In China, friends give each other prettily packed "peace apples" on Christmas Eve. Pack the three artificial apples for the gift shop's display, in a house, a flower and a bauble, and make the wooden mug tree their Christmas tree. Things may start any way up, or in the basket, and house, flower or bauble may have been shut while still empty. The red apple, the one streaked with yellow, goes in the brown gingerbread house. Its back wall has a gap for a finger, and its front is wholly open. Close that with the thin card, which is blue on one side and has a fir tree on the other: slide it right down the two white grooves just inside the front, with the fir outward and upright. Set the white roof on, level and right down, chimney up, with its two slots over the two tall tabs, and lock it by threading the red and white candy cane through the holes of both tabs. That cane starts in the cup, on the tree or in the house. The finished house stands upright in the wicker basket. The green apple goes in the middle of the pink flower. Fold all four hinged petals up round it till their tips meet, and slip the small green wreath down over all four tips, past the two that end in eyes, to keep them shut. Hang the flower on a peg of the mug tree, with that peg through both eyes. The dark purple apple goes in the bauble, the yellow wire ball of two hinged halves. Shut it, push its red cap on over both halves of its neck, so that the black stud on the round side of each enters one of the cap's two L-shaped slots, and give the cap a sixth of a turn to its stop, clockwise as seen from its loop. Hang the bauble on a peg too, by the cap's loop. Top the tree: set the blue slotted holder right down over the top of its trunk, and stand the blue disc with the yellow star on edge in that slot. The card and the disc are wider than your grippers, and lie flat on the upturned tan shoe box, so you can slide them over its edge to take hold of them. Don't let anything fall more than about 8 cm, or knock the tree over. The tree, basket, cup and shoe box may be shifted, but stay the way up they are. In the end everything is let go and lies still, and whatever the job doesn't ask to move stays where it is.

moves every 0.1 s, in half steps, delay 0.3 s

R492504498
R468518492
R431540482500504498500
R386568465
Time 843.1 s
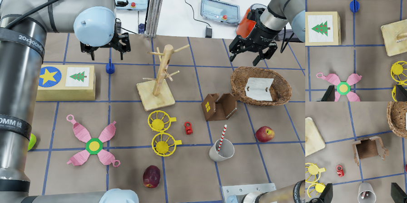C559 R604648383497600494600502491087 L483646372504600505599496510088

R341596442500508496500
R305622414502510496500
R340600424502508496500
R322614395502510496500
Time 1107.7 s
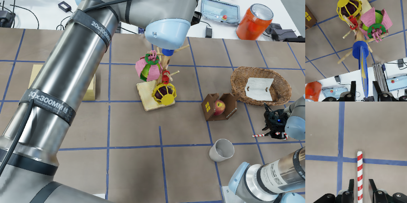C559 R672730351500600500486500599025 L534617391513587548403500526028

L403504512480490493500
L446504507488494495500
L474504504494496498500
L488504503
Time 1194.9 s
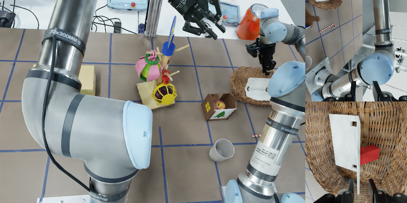C559 R684714428538584462497543590025 L568610376582543463547412503027

R519536479
R519536479
R517534481
R515528485
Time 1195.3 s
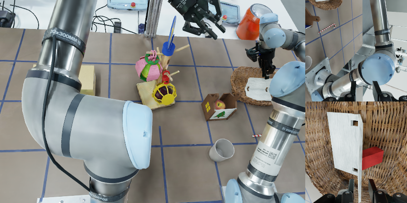C559 R686718426538584462497543590025 L568610376582543463547412503027

R511518489
R506510492
R504502496500500502474
R502498498500500502474
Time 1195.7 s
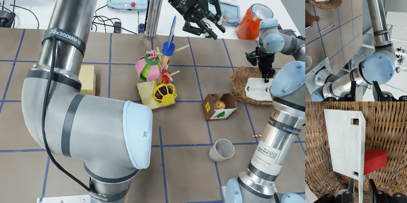C559 R688722424538584462497543590025 L568610376582543463547412503027

R502496500500500502474
hold
R502496500500500500482
R500496500500500500495
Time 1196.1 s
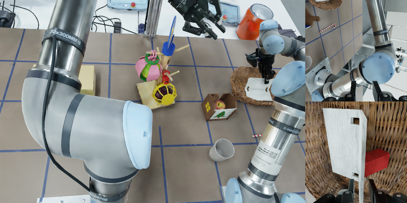C559 R688723423537584461496543590011 L568610376582543463547412503027

R500498500500500500495
R500500500500500500495
hold
hold
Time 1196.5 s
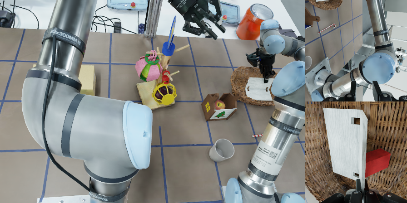C559 R688722423537585461496543590005 L568610376582543463547412503027

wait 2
R500490500
R500478500
R500466500
R500456500
R500452500
R500450500
R500452500
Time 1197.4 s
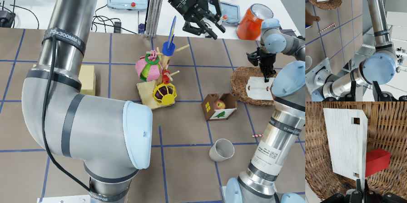C559 R688720423537585461496543590005 L568610376582543463547412503027

R500464500
R500476500
R500486500
R500492500
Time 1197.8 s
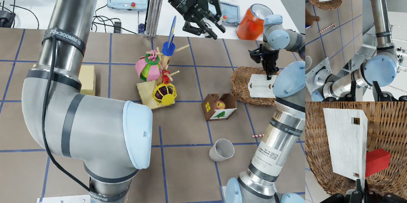C559 R688714423537585461496543590005 L568610376582543463547412503027

hold
hold
hold
hold
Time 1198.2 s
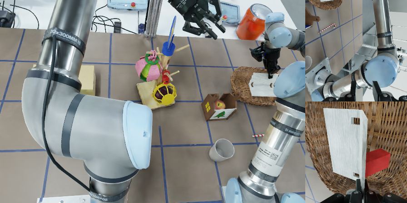C559 R688712423537585461496543590005 L568610376582543463547412503027

hold
R496500498
R484488495504500506495
R465468488509498517495
R441446480514494527495
R416420471520492537495
R388396463527488548495
R362372456535482556495
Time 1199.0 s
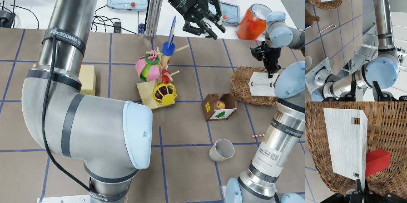C559 R686710422534587463494541591005 L568610376582543463547412503027

R339352448542476565495
R319334441550470569495
R302318432558466572495
R343356447547472555495
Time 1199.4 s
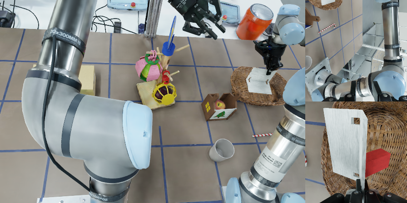C559 R672697418517596476482527595005 L568610376582543463547412503027

R333348438551468553495
R324338431557464553495
R305320416567458556495
R344356431555466545495
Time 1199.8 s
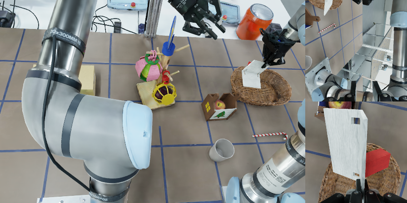C559 R648675410489599500465496594005 L568610376582543463547412503027

R338350420560464544495
R335346412564462542495
R326338397570460542495
R363372418556468533495
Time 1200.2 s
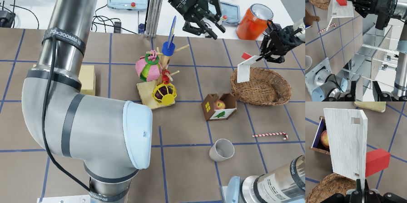C559 R627655401467592521455465582005 L568610376582543463547412503027

R365374410556468531495
R373382408556468527495
R375386404556468527495
R385394407555470523495
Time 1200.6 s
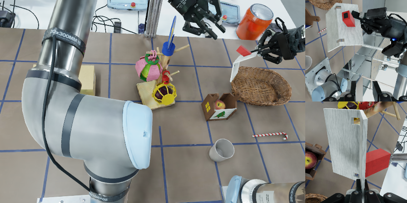C559 R611639391451580535452442565005 L568610376582543463547412503027

R405412418547474521495
R430436436535480514495
R454460457521488509495
R473478476512492505495
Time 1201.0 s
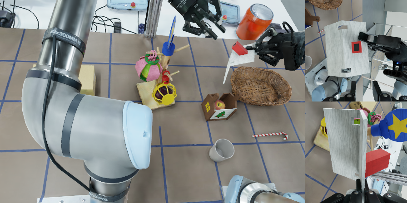C559 R595625379437563546452422541005 L568610376582543463547412503027

R487490487506496502495
R494496496
hold
hold
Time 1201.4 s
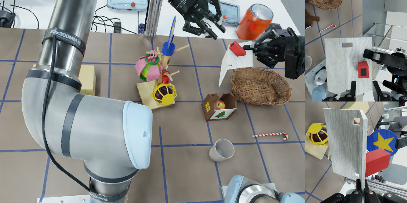C559 R591621375433558547453418534005 L568610376582543463547412503027

hold
hold
L510504495500500500513
L521510491500500500513
L531514488500500500513
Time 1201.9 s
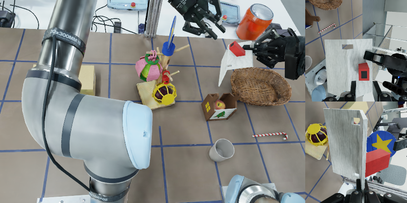C559 R591620375433557547453418533005 L568610376582543463547412503027

L535512484500500500513
L537512484500500500505
L535512484
L531510486
